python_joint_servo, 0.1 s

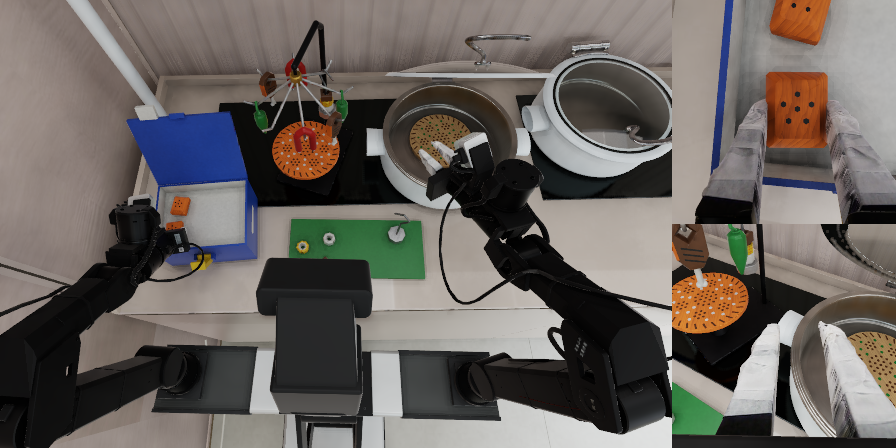R joints 18 80 -50 -24 10 -5, 379 -185 291, 85 48 -21, 49 -87 1, 28. L joints -3 72 -32 3 8 -11, 272 344 121, 63 13 -77, 19 -98 -1, 35. Camera 9 -31 844, 37 2 -93, 3 -100 -1
right.servo_j([0.315, 1.390, -0.868, -0.427, 0.183, -0.088])
right.gripper.move(0.028)
left.servo_j([-0.053, 1.260, -0.550, 0.060, 0.147, -0.188])
left.gripper.move(0.035)

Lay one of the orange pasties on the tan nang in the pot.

left.servo_j([-0.116, 1.215, -0.744, 0.266, 0.162, -0.203])
left.gripper.move(0.023)
